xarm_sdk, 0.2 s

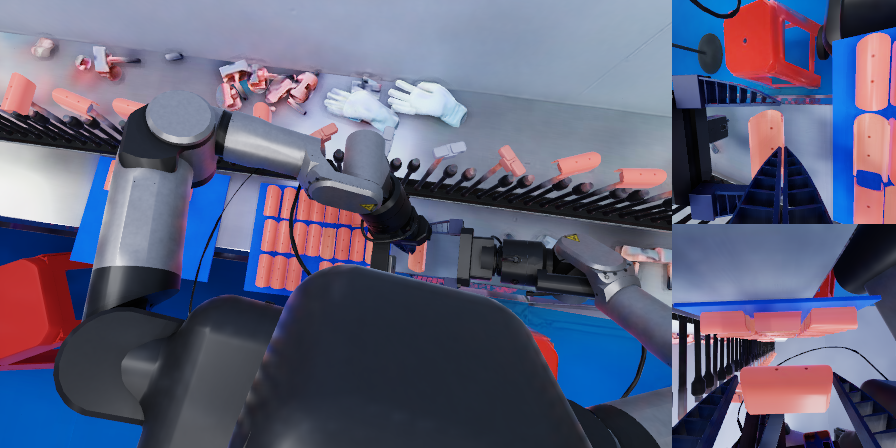R 241 -133 100, -8 91 -41, -100 -9 1, 92. L 245 -114 104, -23 -48 -85, -9 88 -48, 2. Camera 122 20 864, 18 4 -98, 23 -97 0
right.set_servo_cartesian([240.9, -132.6, 100.0, 179.2, 65.8, -85.8])
right.set_gripper_position(766)
left.set_servo_cartesian([245.5, -113.9, 104.5, -150.6, -14.0, 177.9])
left.set_gripper_position(17)

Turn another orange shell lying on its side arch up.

right.set_servo_cartesian([240.7, -132.5, 100.0, 179.2, 65.7, -85.7])
right.set_gripper_position(701)
left.set_servo_cartesian([246.4, -117.8, 106.5, -151.2, -14.0, 178.1])
left.set_gripper_position(0)
